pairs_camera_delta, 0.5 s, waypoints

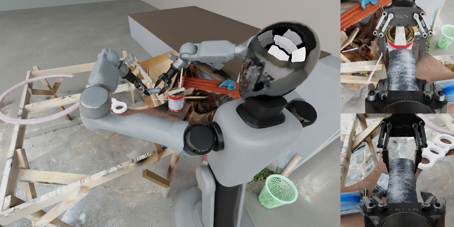R -84 -142 1006, -63 69 36, -34 -66 67, 85. L -138 -134 988, 54 44 72, 35 66 -67, 64. Camera 785, 0 -71 -70

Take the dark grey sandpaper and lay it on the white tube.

R: position x=-10 y=+3 z=+0 rotation rx=+0.1 ry=+0.4 rz=+0.3 grip=-51 | L: position x=+0 y=+0 z=+0 rotation rx=+0.0 ry=+0.0 rz=-0.1 grip=-41
